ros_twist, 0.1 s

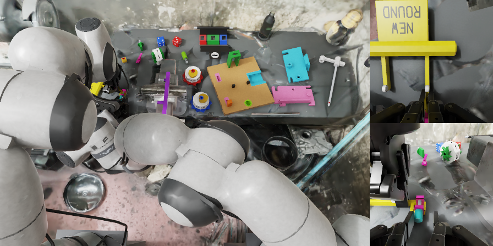R 548 246 20, 82 -27 -51, -29 -96 3, 33. L 602 273 16, 0 1 -100, 97 -26 0, 6. Camera 72 -2 922, 39 0 -92, 2 -100 1

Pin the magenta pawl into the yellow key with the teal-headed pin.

right_twist: {linear: {x: 0.000, y: 0.000, z: 0.000}, angular: {x: 0.00, y: 0.01, z: 0.02}}
right_gripper: {position: 0.033}
left_twist: {linear: {x: 0.000, y: 0.000, z: 0.000}, angular: {x: 0.00, y: 0.00, z: 0.00}}
left_gripper: {position: 0.000}
